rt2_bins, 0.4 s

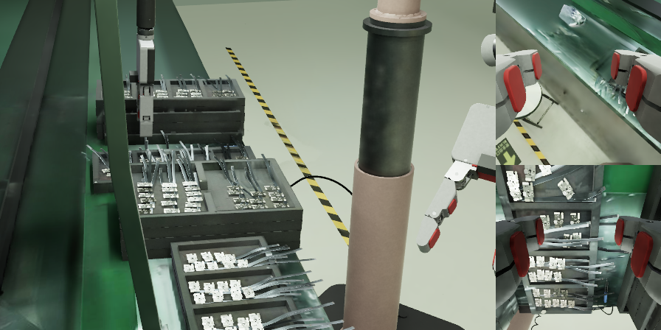R 195 -678 137, 4 -7 -100, -70 -71 2, 106. L 620 405 301, 75 0 -66, 1 -100 1, 105. Base. Camera 1570 669 890, -74 -52 -42, -58 82 0

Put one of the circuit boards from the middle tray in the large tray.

0 128 120 85 130 129 124 0 128 128 128 128 128 128 3 128 128 128
